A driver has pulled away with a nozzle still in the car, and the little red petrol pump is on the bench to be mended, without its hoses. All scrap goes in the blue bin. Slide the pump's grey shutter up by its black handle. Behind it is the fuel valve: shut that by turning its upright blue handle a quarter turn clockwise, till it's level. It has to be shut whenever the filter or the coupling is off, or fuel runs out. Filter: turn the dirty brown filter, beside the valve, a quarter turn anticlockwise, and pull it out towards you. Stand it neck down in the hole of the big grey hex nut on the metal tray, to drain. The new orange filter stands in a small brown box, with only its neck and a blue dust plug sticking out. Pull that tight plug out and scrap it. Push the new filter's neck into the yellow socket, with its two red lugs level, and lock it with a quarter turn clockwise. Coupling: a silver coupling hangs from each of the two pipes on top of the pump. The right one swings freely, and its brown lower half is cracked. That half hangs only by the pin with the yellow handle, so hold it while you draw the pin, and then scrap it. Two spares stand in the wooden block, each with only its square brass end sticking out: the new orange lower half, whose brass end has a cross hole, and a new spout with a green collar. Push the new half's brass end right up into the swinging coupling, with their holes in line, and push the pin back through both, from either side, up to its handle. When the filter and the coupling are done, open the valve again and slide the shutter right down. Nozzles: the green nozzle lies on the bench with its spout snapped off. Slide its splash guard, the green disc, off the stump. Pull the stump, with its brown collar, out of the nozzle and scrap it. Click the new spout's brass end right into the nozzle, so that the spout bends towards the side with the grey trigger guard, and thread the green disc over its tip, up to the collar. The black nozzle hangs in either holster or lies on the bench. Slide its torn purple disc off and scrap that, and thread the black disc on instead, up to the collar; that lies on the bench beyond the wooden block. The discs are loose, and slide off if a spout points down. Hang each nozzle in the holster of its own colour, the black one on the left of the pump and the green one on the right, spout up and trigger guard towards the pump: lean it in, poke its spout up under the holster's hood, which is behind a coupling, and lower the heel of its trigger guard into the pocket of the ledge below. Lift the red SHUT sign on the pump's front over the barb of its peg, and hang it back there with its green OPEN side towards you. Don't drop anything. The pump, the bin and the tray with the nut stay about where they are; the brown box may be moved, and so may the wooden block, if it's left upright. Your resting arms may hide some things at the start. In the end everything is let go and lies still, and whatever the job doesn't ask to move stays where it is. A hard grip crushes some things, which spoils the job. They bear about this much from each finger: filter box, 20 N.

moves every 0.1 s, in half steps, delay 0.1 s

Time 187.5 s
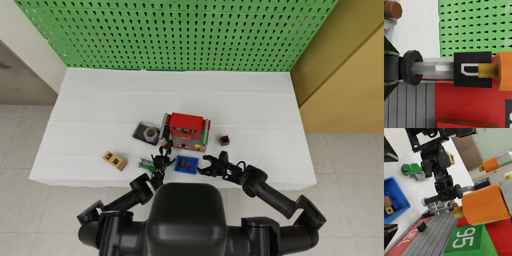C565 R514767322415537537549532581077e621718244 L468775350515514598599500485029e397742243

L502502498500500500519
L500504498500500500506
hold
hold
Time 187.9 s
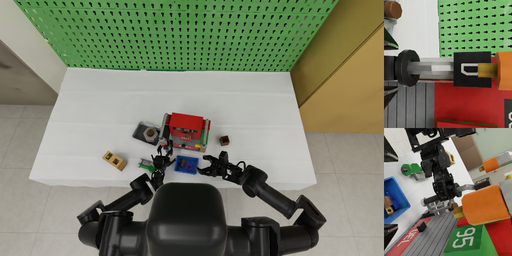C565 R514767322415537537549532581077e621718244 L468775350515514598599500485048e397741242

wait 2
L495496472498502500500
L489492441
L489494439498504502500
L486506459494514508500
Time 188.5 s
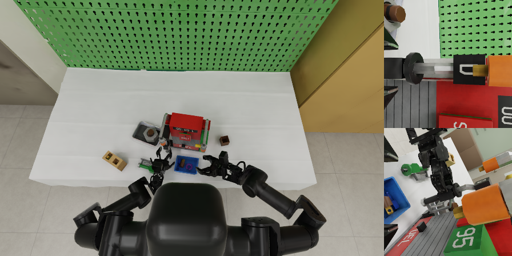C565 R514767322415537537549532581077e621718244 L467774342516515598599500484048e392737240

L479510475489522513500
L471514486487528517505
L470512494487530519505
L468510500487530519506
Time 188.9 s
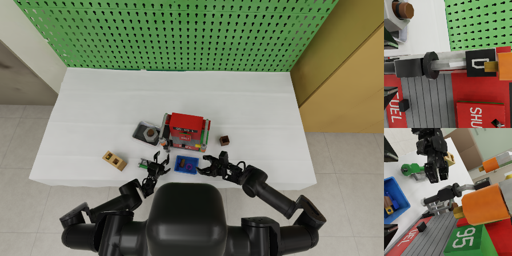C565 R514767322415537537549532581077e621718244 L464778337533527590593507464052e383727240

L470506502487532517500
L468508504487530519500
L468508506489530519500
L470506504489530519505
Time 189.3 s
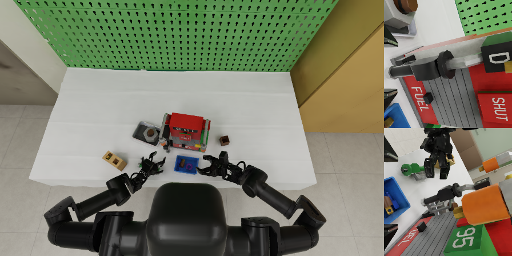C565 R514767322415537537549532581077e621718244 L459781336549541576580512441055e376715244

L466508506489530519505
L468508506487530519505
L466510508487528519500
L468506508489530517500
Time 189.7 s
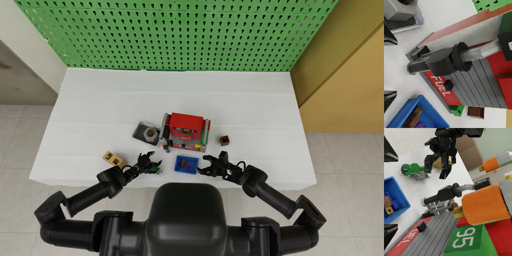C565 R514767322415537537549532581077e621718244 L454785334559556558562514423060e373708247

L466506508489530517500
L466506508489528517505
L467506510489528517505
L471508511489530517506
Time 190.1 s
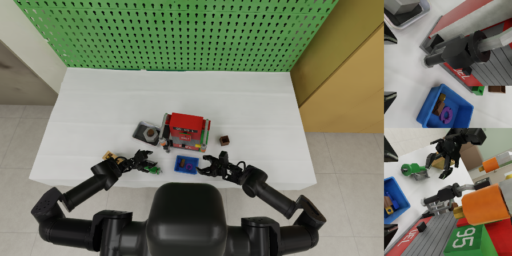C565 R514767322415537537549532581077e621718244 L448789333562569536540511409064e373706250

L474506509489530517500
L474508507487528517505
L476510507487528517500
L478510507489530515500
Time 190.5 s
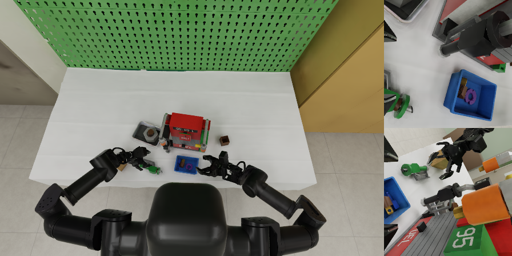C565 R514767322415537537549532581077e621718244 L442792332558580514517505402070e376709254

L476510507487530515500
L476508507487530515505
L480508507489530515505
L490502507494516508500
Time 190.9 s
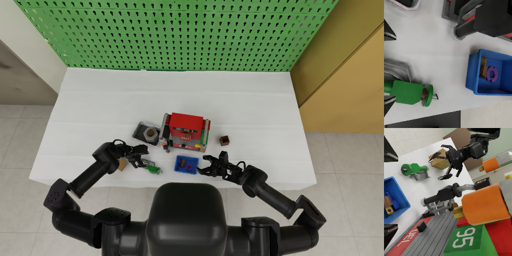C565 R514767322415537537549532581077e621718244 L437795331548587492493495400074e379713260

L492502508494514506500
L484506501491520510500
L488506505493518510500
L494500506498510506500
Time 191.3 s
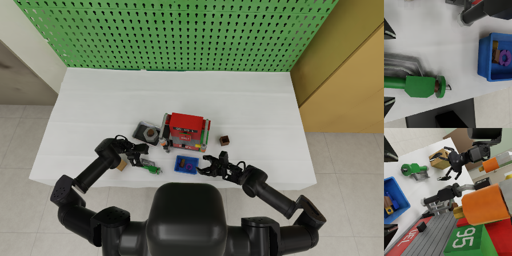C565 R514767322415537537549532581077e621718244 L434797331541589482482488402074e382715265

L496500506498510504505
L490504501494514508505
L488506503494514508500
L490504503494514508500
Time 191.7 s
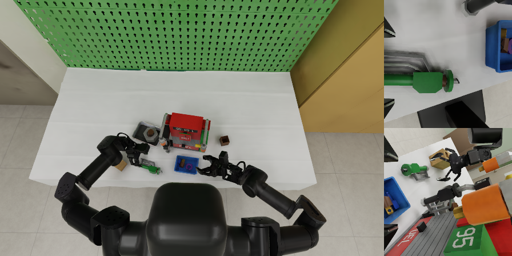C565 R514767322415537537549532581077e621718244 L432798330534590474473482405079e385717269

L494502504496508504500
L502498506
L500496502
hold
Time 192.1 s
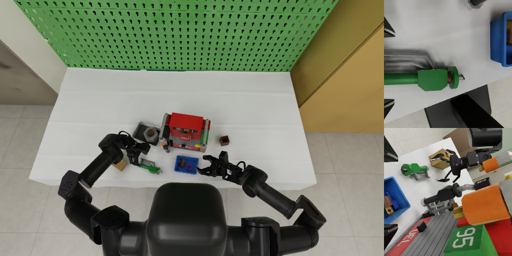C565 R514767322415537537549532581077e621718244 L431798331532590472471481406079e386717270

hold
hold
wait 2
L506526492
L517554483
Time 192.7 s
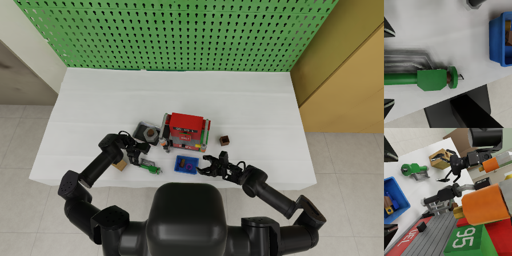C565 R514767322415537537549532581077e621718244 L432799331533590473471482406079e386718270

L521564473500500502500
L519552477
L515540483
L509524490
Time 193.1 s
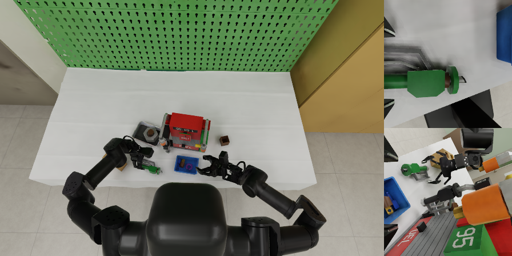C565 R514767322415537537549532581077e621718244 L435809327532591473472482406079e388721270

L504510494
L502504498
hold
L502504498500500500460
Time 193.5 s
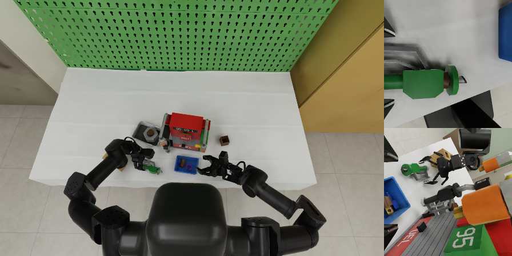C565 R514767322415537537549532581077e621718244 L435810327532591473472482406079e389722270

L502502500500500500460
L500504498498500500460
L500506494498500500460
L500506494498500500460
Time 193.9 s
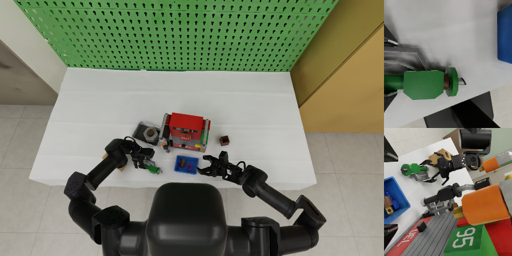C565 R514767322415537537549532581077e621718244 L436810328533591473471482406056e389722270

L500506494498500500460
L500506494
L500506494
L500462494
L500416492
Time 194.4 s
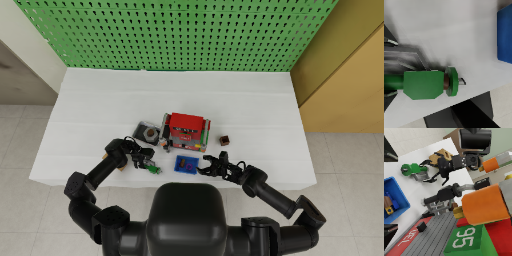C565 R514767322415537537549532581077e621718244 L436808326532590471471480406056e388721270

L498432504
L497470514
L500494504
L500496504
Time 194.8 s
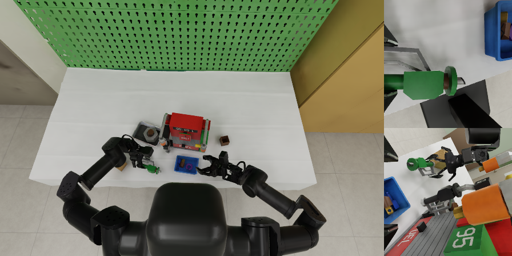C565 R514767322415537537549532581077e621718244 L436800326532590472471481406056e385717268

L500496504
L500496504
L500496504
L500496504
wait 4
L522488491501488490490
L547474482501476478490
L553472473499474474490
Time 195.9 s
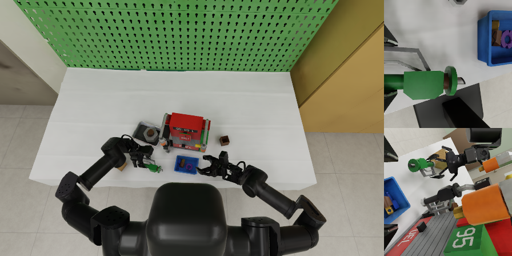C565 R514767322415537537549532581077e621718244 L441796326542587477479484404056e383716266

L552474471499474474490
L552476473499474474490
L552474473499474474490
L551476477499474474490
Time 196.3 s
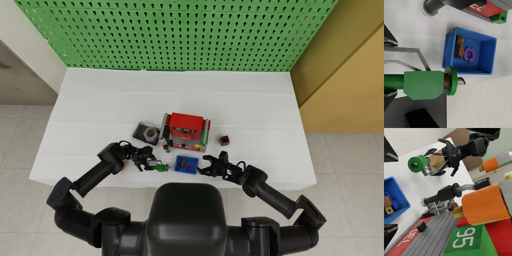C565 R514767322415537537549532581077e621718244 L453790322563577488496488401056e379714259

L551476481499476476490
R488492499496514504495 L553474487499476474490
R476486501492526508495 L555472491499474474490
R464482494489528511492 L552474495499474474490
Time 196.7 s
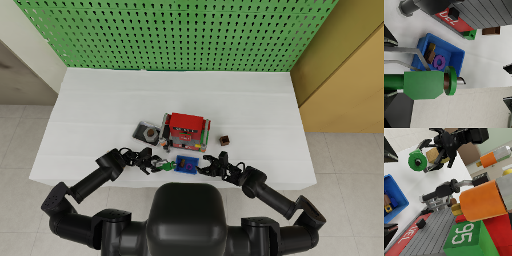C565 R513765322418537545557535575073e620719243 L464783321578563503514487402056e377713254

R464480496489530511494 L554472499499474472490
R466480496489530509492 L556474505499474472490
R466480496489528509494 L558474509499474474490
R464478496489528511492 L561470513499474472490
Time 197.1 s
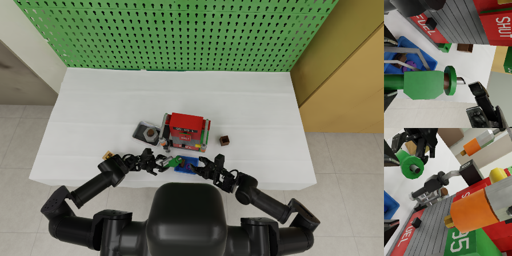C565 R507762323428536560570543557064e617725241 L474777324586547520531483406056e377715251

R466480494491528512494 L555470513499478472490
R476488493494516508500 L538482504499486482490
R480492495496512506494 L532486504501488486490
R484492501496516506495 L532482508501486486490
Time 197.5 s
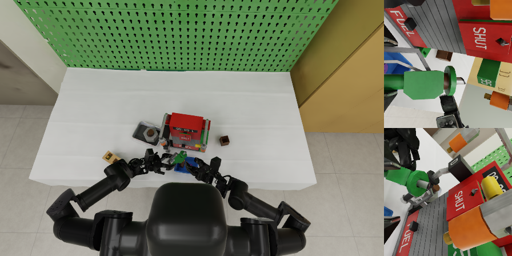C565 R503759323437536569575549544057e611732239 L482773326588535532541479411056e379720249

R480490497496514506500 L532484506499488486490
R484492497496512504500 L526486503501492488490
R488492497498508504500 L520490503501492490490
R488492497498508504495 L512494501500496494490e509516490
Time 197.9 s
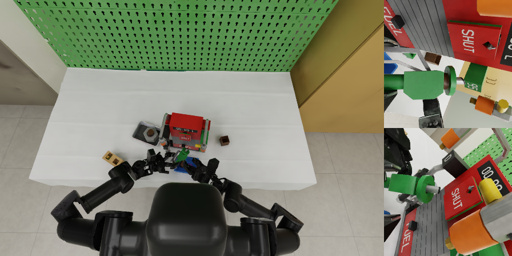C565 R500758322442536573577553536055e607737238 L486770328588528539545475414056e381723248

R488492499496512504495 L508496498
R484490499496512506500 L504498498
R484490497496512506500 L504500496
R486492497496512504500 L504500496
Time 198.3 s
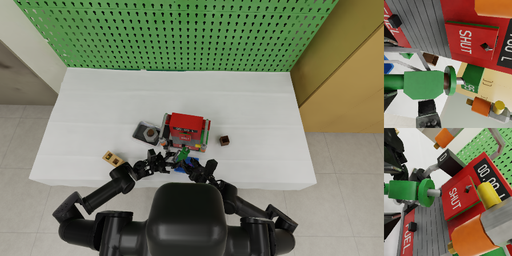C565 R498756323448537577579555527050e603740237 L487770328588527539545475415056e382725247

R488494497498506504500e479516489 L504500496
R494496500e488508491
hold
hold
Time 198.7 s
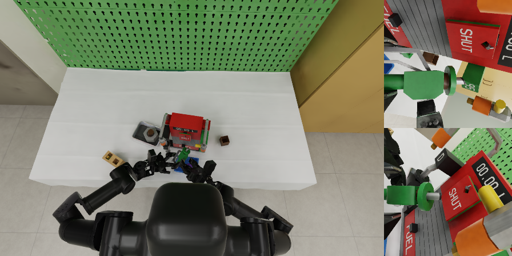C565 R497756322450537578579557524050e599743235 L487770328588527539545475414056e382725247

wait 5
R493506512
R491512522502502502500
R491512526
R493510522
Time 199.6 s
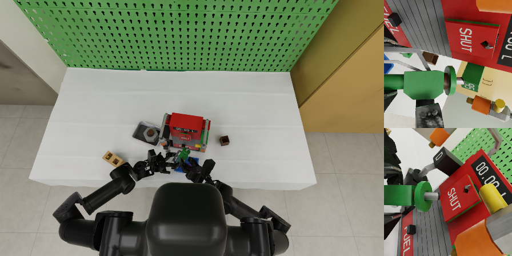C565 R495758325450536579578558524050e597744236 L487770328588527539545475414056e382725247

R495506516
R493506514
R493506514
R493504514
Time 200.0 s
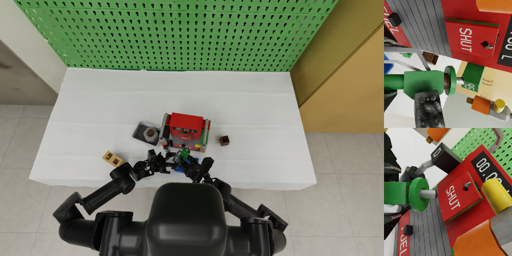C565 R494759329450535579578557524050e595746238 L487770328588527539545475414056e382725247

R491506512
R493504510
R498502504
hold
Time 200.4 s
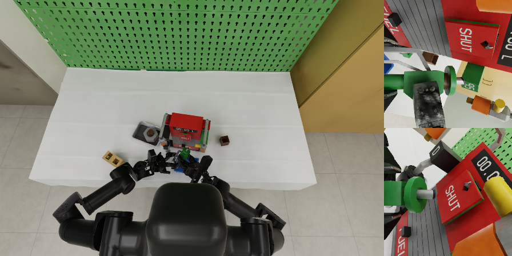C565 R493759330450535579578557524050e594746239 L487770328588527539545475414056e382725247

hold
hold
R500500502500500500460
R500500500502500500460
R500502500500500500463
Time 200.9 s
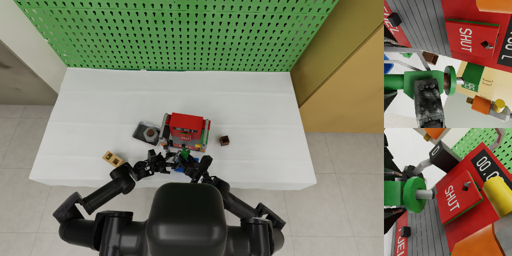C565 R493759330450535579578557524028e594746239 L487770328588527539545475414056e382725247

R498502500500500500473
R498500500500500500473
R500500500500500500473
R500500500
R498500500
R498500500
R500500500
L500498500500500500522
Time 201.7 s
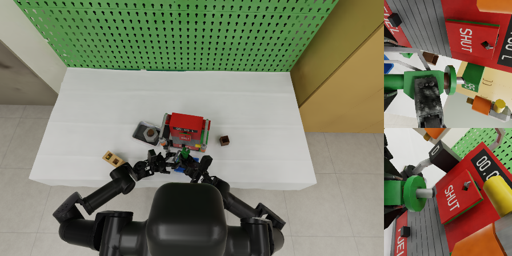C565 R493759330450535579578558524028e593746239 L487770328588527539545475414056e382725247

L500498500500500500522
L500500500500500500519
L498504502500500500506
L498502502
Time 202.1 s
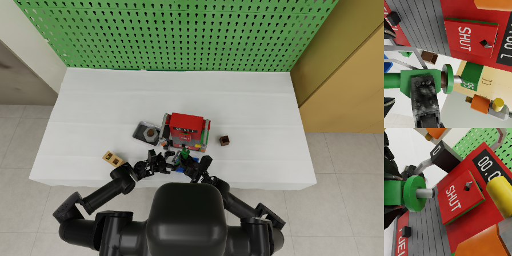C565 R493760330450535579578557524028e593746239 L488769328589526538545475414076e382725247

hold
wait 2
L473492489
L447484477500500502500
L443488475
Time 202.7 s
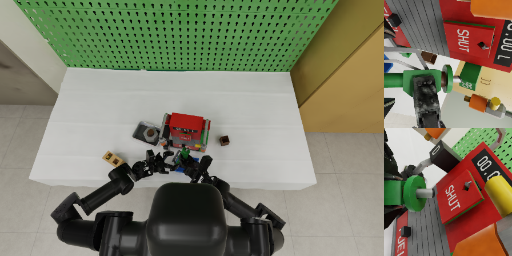C565 R493760330450535579578557524028e593746239 L483767326588526539545475414076e379720246

L455480476491496512500
L463470476485494521500
R485502489506492492490 L475456477485494527495
R471504478515482485490 L481454479484494531495
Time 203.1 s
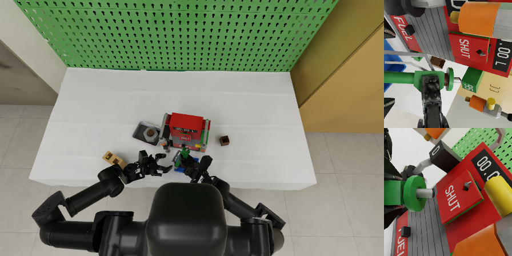C565 R492759330449535579579556526028e594746240 L475763322582541540553472420075e372704246

R463506474517478481490 L485448481484494531494
R465506476517478481490 L485446485484494531500
R465506478517478481490 L485446487484494533495
R467508478517478479490 L484442491486492531500
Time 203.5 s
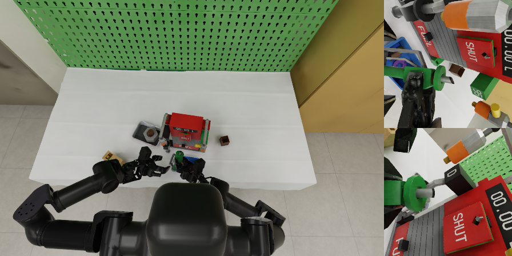C565 R485760324441532574579540546028e594745243 L471755317567565536564474428069e370694249

R465506476517478479490 L488436493488492529494
R469504478515480483490 L492440496489494525495
R479500487509488490490 L500452508497498514500
R481502489511488489490 L505474512
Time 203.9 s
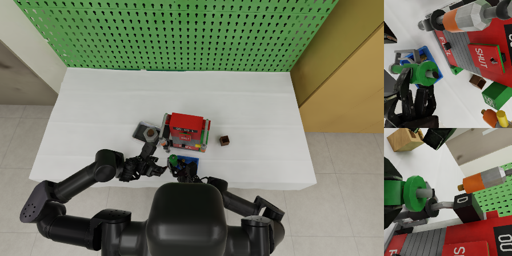C565 R479761320435533569576526559028e594744248 L468745315551580532572480434064e372699255

R477502485513486487490 L504494504
R477500485511486489490
R486500491506492494490
R488500495504494496490
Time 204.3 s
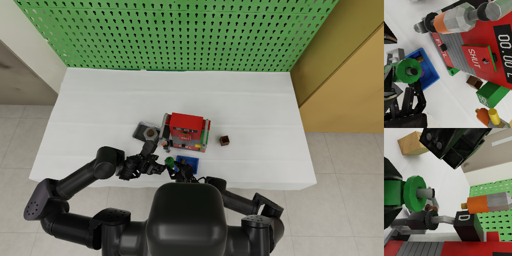C565 R475762318432533566573516567028e594744251 L468744315551579533572481434064e373700257

R486502491504494494490
R486502491506494492490
R486500491506492492490
R486500493506492494490
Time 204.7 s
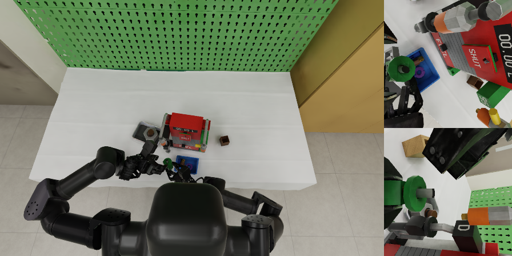C565 R473762316431534563570511571028e593743253 L468744315551579533572481433064e373700257

R488498493506494494490
R494502496
hold
hold
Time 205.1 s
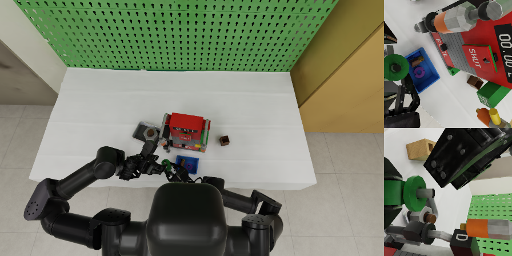C565 R471762315429534562568507573028e593743254 L468745315551579532572481433064e374702258

hold
L514520509
L523538517
L521528511
L514516505
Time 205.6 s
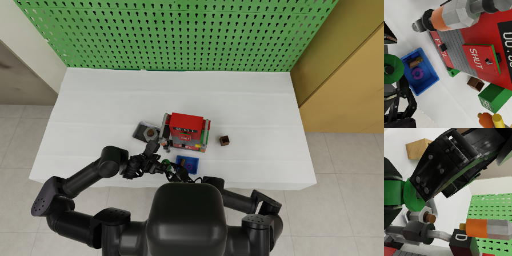C565 R471762315430534562568507573028e593743254 L472750317551579532572480433064e376706260

L510512507
L506508502
hold
hold
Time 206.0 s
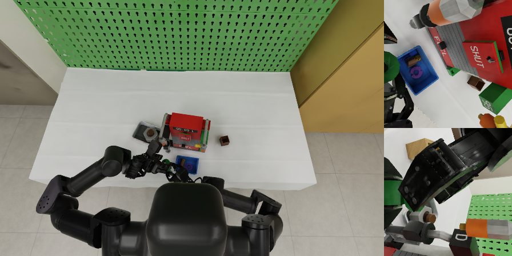C565 R471762315430534562568507573028e593743254 L473751318552579532572480433064e377708261

hold
L500500502500500500460
L500500502500500500460
L500500500500500500460
